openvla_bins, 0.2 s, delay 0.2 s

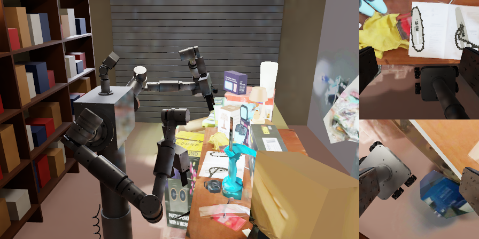R -6 247 1283, 16 88 45, 62 27 -74, 78. L 171 -74 1632, 28 92 28, -17 34 -93, 78. Base. Head 12 42. Camera 781, 0 -94 -34

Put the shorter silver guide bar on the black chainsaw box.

128 128 128 128 128 128 252 128 128 128 128 128 128 255 135 126 128 128 128
